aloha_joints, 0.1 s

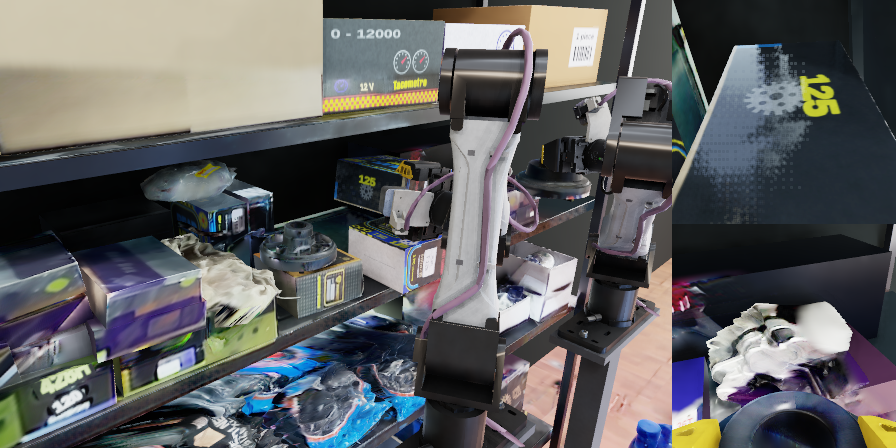R joints -70 44 17 16 -51 -8, 206 -392 208, 94 -32 -12, -32 -95 -1, 52. L joints -60 101 30 73 -57 -82, 306 -51 168, 100 -5 2, -2 -13 99, 68. Camera -245 586 420, 70 -63 -34, -67 -74 0
[-1.042, 1.762, 0.520, 1.269, -0.994, -1.425, 0.72, -1.215, 0.767, 0.297, 0.283, -0.882, -0.133, 0.55]

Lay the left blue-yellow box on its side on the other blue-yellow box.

[-1.168, 1.714, 0.414, 1.416, -1.052, -1.659, 0.53, -1.215, 0.767, 0.297, 0.283, -0.882, -0.133, 0.37]
